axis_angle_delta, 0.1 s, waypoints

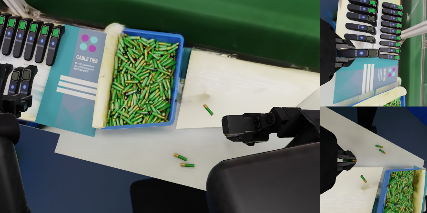R 227 -117 78, 4 38 -92, 99 -11 0, 10. L 445 495 81, 43 -15 -89, -34 -94 0, 29. Camera 152 117 941, 22 -4 -97, -18 -98 0

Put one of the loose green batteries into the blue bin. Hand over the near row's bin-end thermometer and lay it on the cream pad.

right position: 0.0 -0.1 0.5; rotation: 0.90 -0.40 -0.18 0.4; gripper: 0.0
left position: -0.1 0.0 0.4; rotation: -0.03 -0.98 -0.20 0.8; gripper: 0.0
